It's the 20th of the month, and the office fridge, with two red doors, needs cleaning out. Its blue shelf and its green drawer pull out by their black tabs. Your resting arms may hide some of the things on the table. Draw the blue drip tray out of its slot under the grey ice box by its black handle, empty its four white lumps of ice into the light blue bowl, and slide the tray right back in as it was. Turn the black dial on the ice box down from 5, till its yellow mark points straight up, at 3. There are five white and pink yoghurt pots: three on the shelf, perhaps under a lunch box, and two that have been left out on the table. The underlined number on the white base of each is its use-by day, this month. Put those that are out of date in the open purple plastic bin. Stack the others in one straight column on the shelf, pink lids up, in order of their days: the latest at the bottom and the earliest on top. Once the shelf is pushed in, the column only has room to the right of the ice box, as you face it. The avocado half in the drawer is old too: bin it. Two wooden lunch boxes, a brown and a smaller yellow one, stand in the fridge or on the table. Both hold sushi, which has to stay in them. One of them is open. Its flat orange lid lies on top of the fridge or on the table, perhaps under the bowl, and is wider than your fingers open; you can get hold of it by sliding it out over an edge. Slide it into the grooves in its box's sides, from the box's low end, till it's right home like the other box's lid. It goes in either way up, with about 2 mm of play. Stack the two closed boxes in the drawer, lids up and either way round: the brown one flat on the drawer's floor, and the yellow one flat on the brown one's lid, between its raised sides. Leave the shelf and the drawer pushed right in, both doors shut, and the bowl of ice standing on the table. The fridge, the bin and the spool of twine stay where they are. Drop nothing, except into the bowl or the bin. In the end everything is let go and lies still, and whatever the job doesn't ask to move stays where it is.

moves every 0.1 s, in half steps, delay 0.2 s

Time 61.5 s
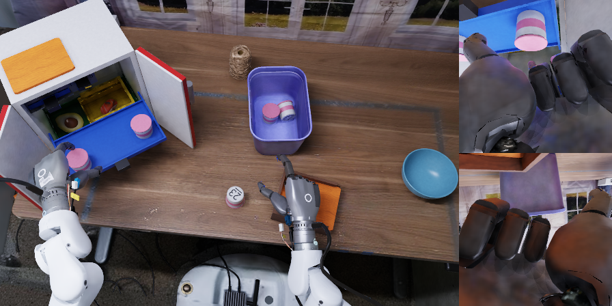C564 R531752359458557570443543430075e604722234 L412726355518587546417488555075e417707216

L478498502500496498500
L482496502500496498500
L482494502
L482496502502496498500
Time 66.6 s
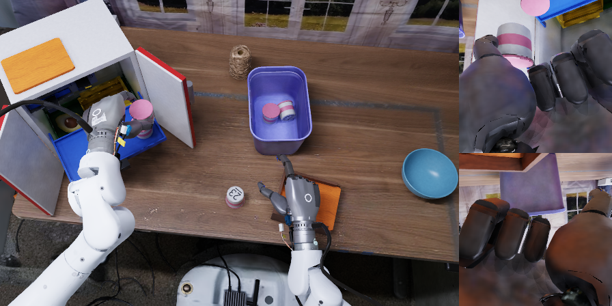C564 R531752359458557570443543430076e604722234 L451705376533586538436491577048e408705255

L502496502e506506497
hold
hold
hold
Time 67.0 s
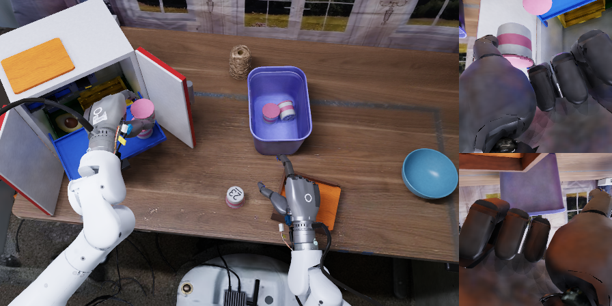C564 R531752359458557570443543430076e604722234 L451705377533587538437491577048e408705256

hold
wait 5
R530494497500502500500 L487522511
R560488494500506500500 L474542521
R576484495500508498500 L464556522
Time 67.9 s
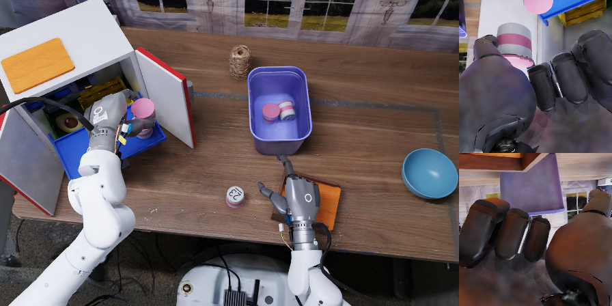C564 R532752359457557570443543430076e605721233 L451705378533586538438489577048e409707255

R546488496 L475534512
R548488495502506500500 L479536512
R562486492500508500500 L479546516
R576486493500508500500 L475560516
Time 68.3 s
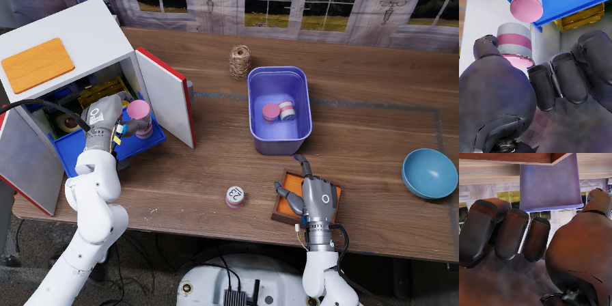C564 R543749358461557572440543433076e611717230 L447713382533586539438489577048e412710251

R548488495 L483538508
R548488495502504498500e512486475 L492514501
R560486494500506500500e515482468
R576486493500510500500
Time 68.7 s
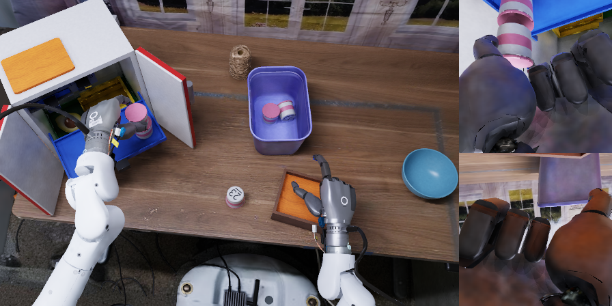C564 R554746357464557574437543435076e616714226 L443721384533587538437490577048e413711249

R548490493
R546488494500504498500
R560486494500506500500
R574482495502508498500
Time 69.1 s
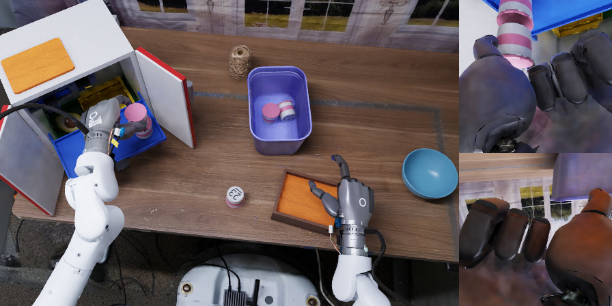C564 R566745356467558575434543438076e619710222 L443721384533586538437490577048e413711249

R546488496
R546488494500504500500e503488474
R560486492500506502500e505484467
R572486493500510500500
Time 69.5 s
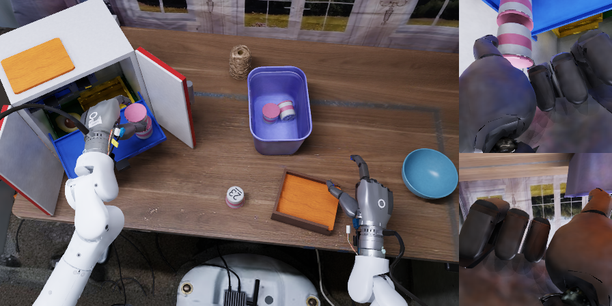C564 R577742355470557576432543441076e623705218 L443721384533586538437490577048e413711249

R548490495500506498500
R536488496500504498500
R534490495
R534490497502504500500e496494480
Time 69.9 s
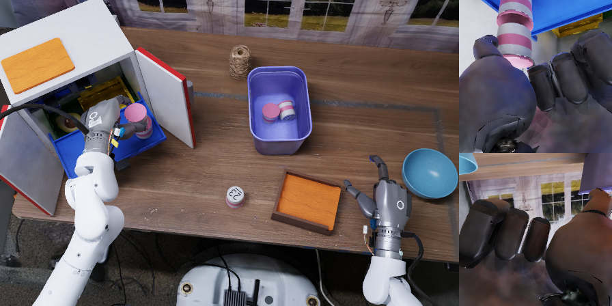C564 R588740354474558577429543444076e624703214 L443721384533586538437490577048e413711249

R530492497e492500481
R526500495
R522500498
R518500498498502500500
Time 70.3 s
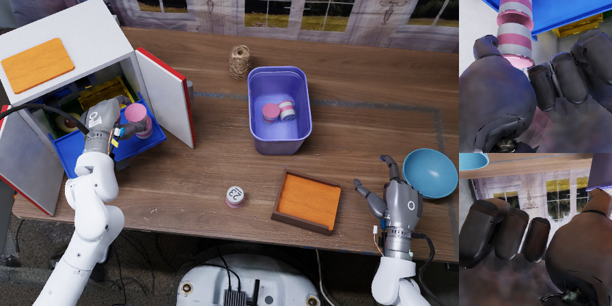C564 R593738354475557578428543446076e624701212 L443721384533586538437490577048e413711249

R516498498
R514496499500502498500e493502489
R514496499e493504489
R510498497
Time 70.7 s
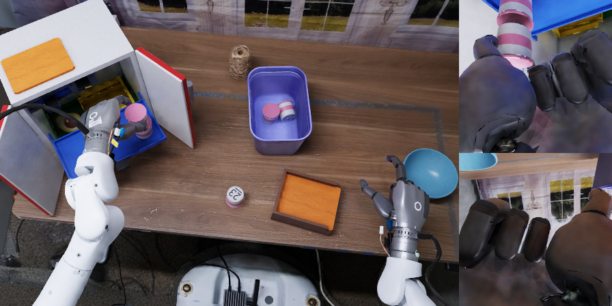C564 R596738354476558578428544446076e624700211 L443721384533586538437490577048e413711249

R506502497
hold
hold
hold
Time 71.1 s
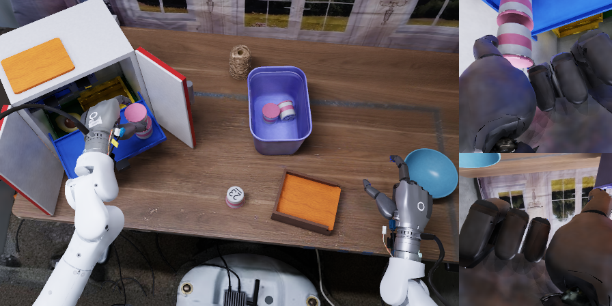C564 R597738353477557579428544447076e624700209 L443721384533586538437490577048e413711249

L500506504
L501512506
L503516508
L505512506
L502510504
L502512502
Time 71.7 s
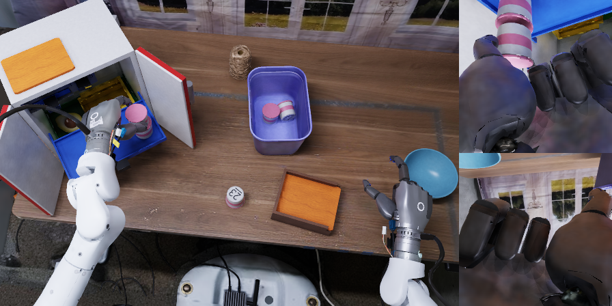C564 R597738353477557578428544447076e623701209 L444723385533586538437490577048e414712249

L500510500
L502508500
L500504500500500500531
L500502500500500500531
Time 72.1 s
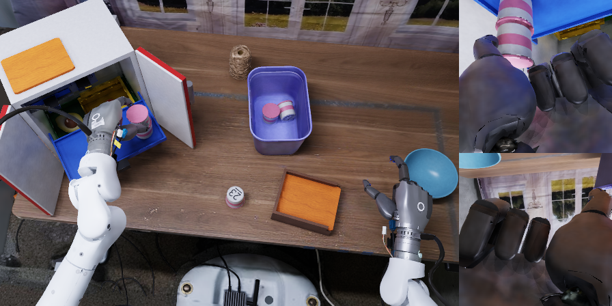C564 R597738353477557578428544447076e623701209 L444724385533586538437490577048e414712249

L500502500500500500524
hold
hold
hold
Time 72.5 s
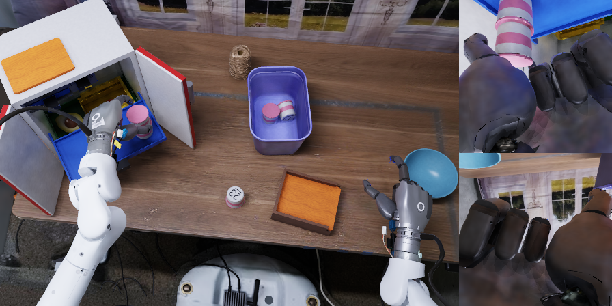C564 R597738353477557578428544447076e623701209 L444724385533586538437490577074e414712249

hold
L493474493
L486446483
L510434477504508500500
L537444472506516499500
L560476472506520497500
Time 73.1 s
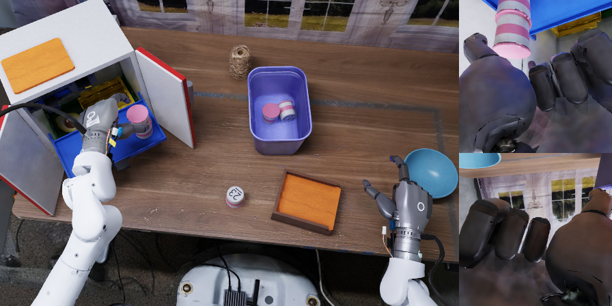C564 R597738353477557578428544447076e623701209 L443716382534586538439490578074e413711248

L566498475506520497500
L570512475504520496500
L543508486502512498500
L536520482502510498500
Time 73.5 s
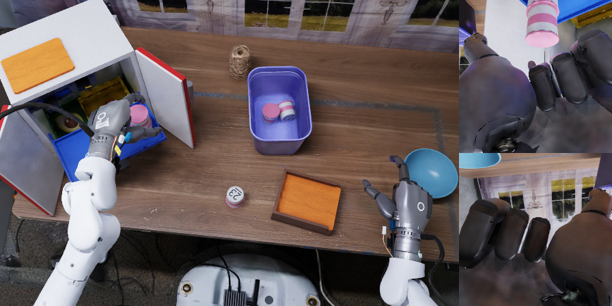C564 R597738353477557578428544447076e623701209 L456714377541584536450488586074e413711243

L546532477502514496500
L553546471497518494500
L545550471495516494500
L541554472495514494500
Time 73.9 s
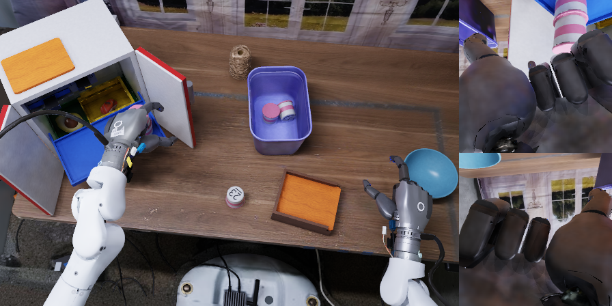C564 R597738353477557578428544447076e623701209 L465719373546583533459488590074e414712239

L539558470495514494500
L524538482496508496500
L522540482496508496500
L532548477496512496500
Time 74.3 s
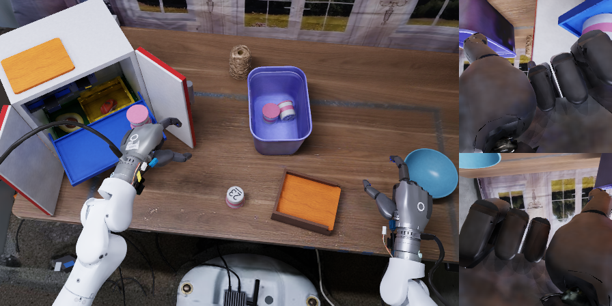C564 R597738353477557578428544447076e623701209 L472729368551582526466492594074e415712234

L535564470493514495500
L524544480496510496500
L524544482496510496500
L534548479497514494500
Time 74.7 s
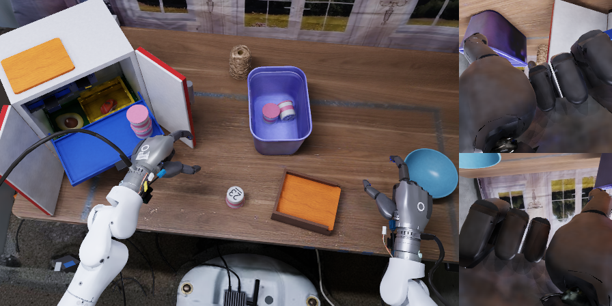C564 R597738353477557578428544447076e623701209 L478738364556581520474495596074e416712232

L539560472493516495500
L524544480496510496500
L526540483497512494500
L536546480495516492500
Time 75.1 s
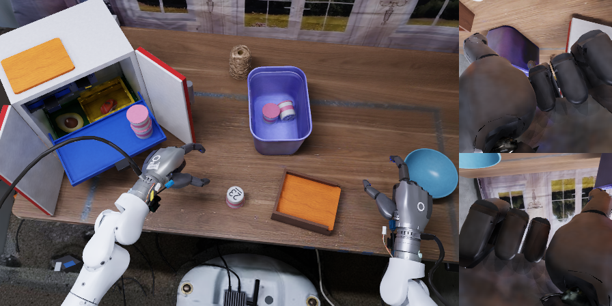C564 R597738353477557578428544447076e623701209 L485747359560579512483498598074e416712232

L540554478495518492500
L529536485498512496500
L523532488498510496500
L523526490498512496500e494500523
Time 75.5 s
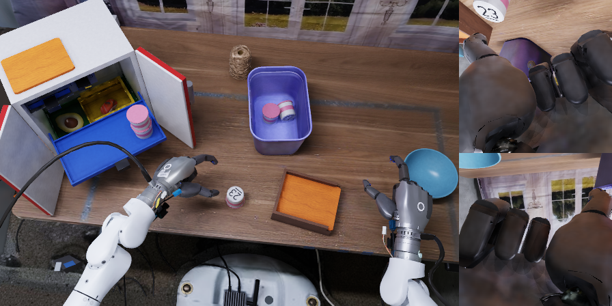C564 R597738353477557578428544447076e623701209 L492756355564576504493501600074e416713235

L521528492498510496500e494500523
L518520494500508496500
L515516492498508496500
L510512497498506498500
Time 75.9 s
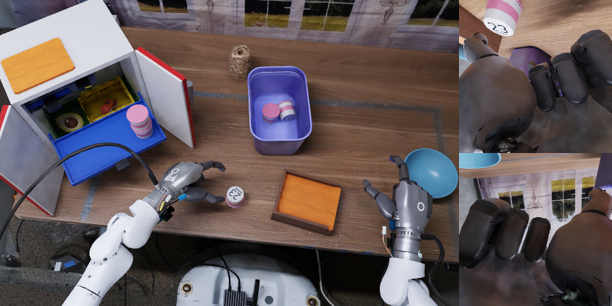C564 R597738353477557578428544447076e623701209 L496761353567574499500502600074e416713238

L510510497
L510510497500504498500
L510510497
L508510499500504498500
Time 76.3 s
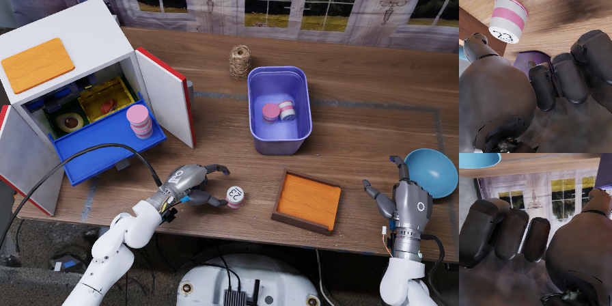C564 R597738353477557578428544447076e623701209 L498764352568574495504502600074e417714240

L508506497
hold
hold
hold
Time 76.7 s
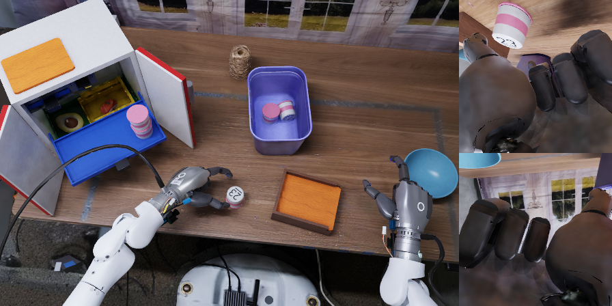C564 R597738353477557578428544447076e623701209 L499765351568573494506503600074e417714241

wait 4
L510516499
L520534498
L528544495
L528544495
L520532496
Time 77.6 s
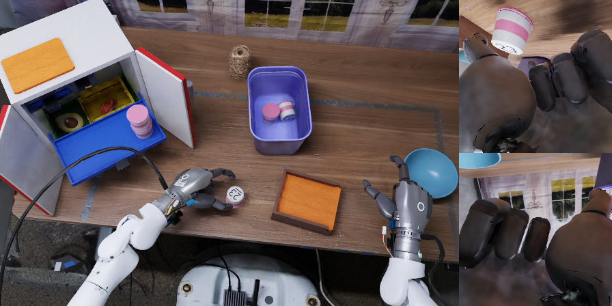C564 R597738353477557578428544447076e623701209 L502770351568573494506502600074e419716242

L514524497
L506510499500500500460
L504504500500500500460
L500500500500500500460
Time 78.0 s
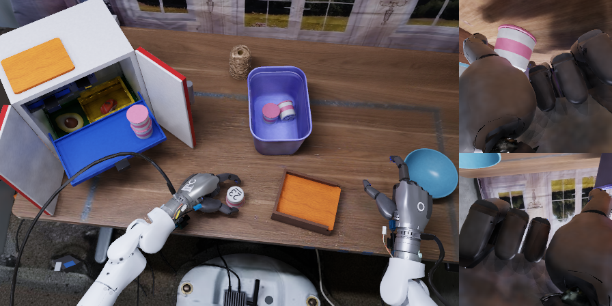C564 R597738353477557578428544447076e623700209 L506775350568573494506503600050e422718243

L500500500500500500460
L500500500500500500460
L500500500500500500460
L500484500
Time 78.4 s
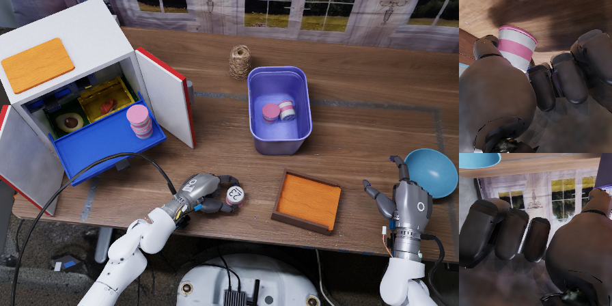C564 R597738353477557578428544447076e623700209 L506775351568573494506503600047e422718243

L500466500
L500454502
L498452502
L498470500
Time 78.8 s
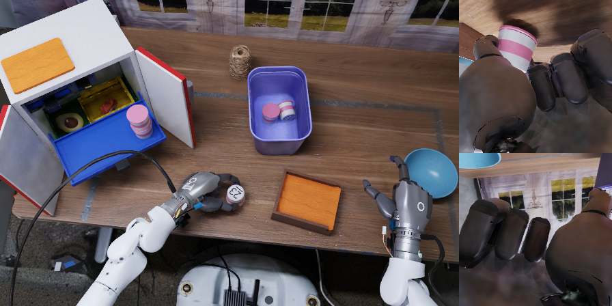C564 R597738353477557578428544447076e623700209 L506770351568573494506503600047e421717242

L498488500
hold
hold
hold
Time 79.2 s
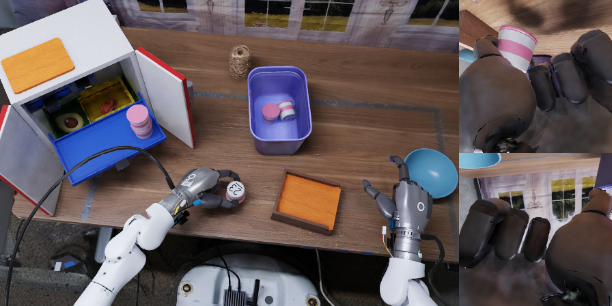C564 R597738353477557578428544447076e623700209 L506766351568573494506502600047e420716242

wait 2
L494486505493500487490
L487472511485500471490
L478468518485498469490
L476468520485498469490
L480468518485500467490
L480468520485498467490
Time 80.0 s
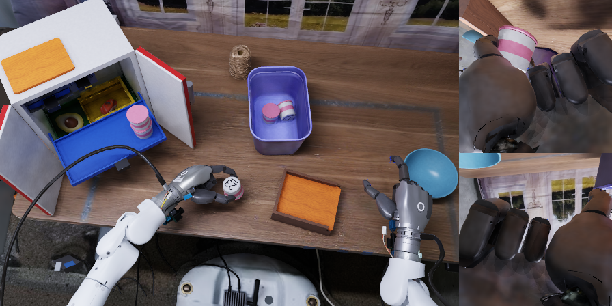C564 R597738353477557578428544447076e623700209 L503760352583554486508513599047e420717244

L480468518485498467490
L481468516485498467490
L481470516487498467490
L481470516487498467490
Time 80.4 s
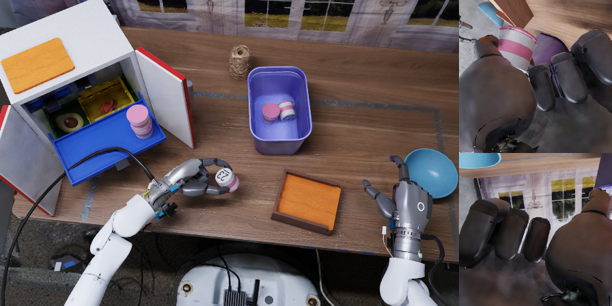C564 R597738353477557578428544447076e623700209 L499752355594530482511523597047e422718248

L479470516485498467490
L481468514485500467490
L481468514487500467490
L481470514487498467490
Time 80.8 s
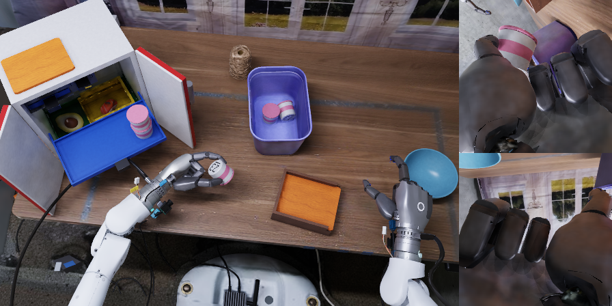C564 R597738353477557578428544447076e623700209 L495745358598504481517530594047e426720250

L481470514485498467490
L481470512485500467490
L481468514485500467490
L481470514485498465490
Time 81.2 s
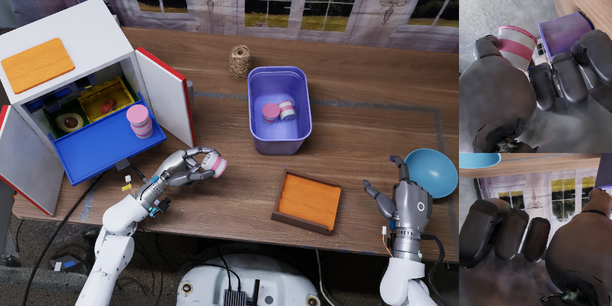C564 R597738353477557578428544447076e623700209 L491739360596478482525534591047e429722251

L481468512487498465490
L481470510487498467490
L479468510485500467490
L481468508485500465490
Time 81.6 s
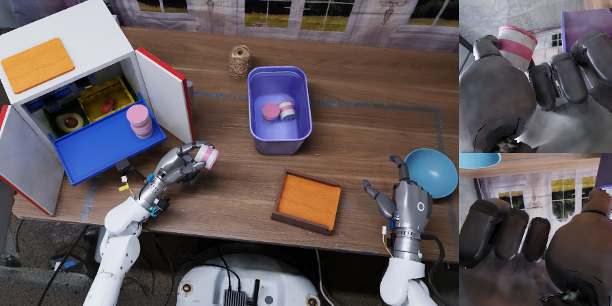C564 R597738353477557578428544447076e623700209 L487732363587453487533537587047e432723251

L483468508487500465490
L483470508487500467490
L481470510487498467490
L479470510487498465490
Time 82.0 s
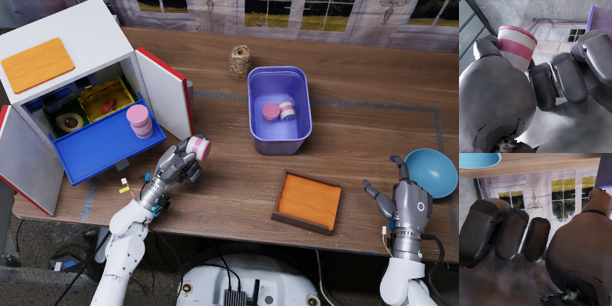C564 R597738353477557578428544447076e623700209 L482725365572431494542537583047e435725249

L479472510487500465490e505502487
L477472510487500467490e503500488
L481474510485500467490
L479474510485500465490
